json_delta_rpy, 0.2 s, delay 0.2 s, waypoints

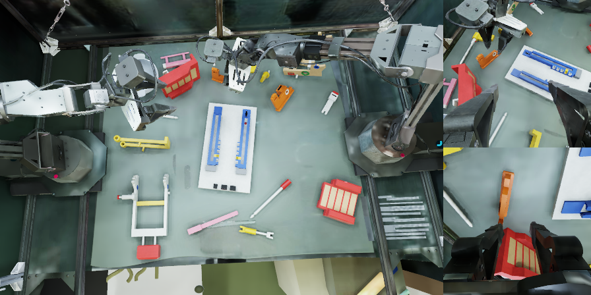R 227 -13 77, 15 42 -89, -97 23 -6, 32. L 97 139 235, 28 -77 -57, -93 -36 3, 62. Camera -204 20 861, 26 -1 -97, -6 -100 -1

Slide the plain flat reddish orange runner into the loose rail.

{"right": {"position": {"x": 15.5, "y": -2.9, "z": -12.3}, "rotation": {"roll": 2.7, "pitch": 1.1, "yaw": -6.0}}, "left": {"position": {"x": 1.0, "y": -0.9, "z": 5.8}, "rotation": {"roll": -0.7, "pitch": -0.8, "yaw": -0.3}, "grip": 1.00}}
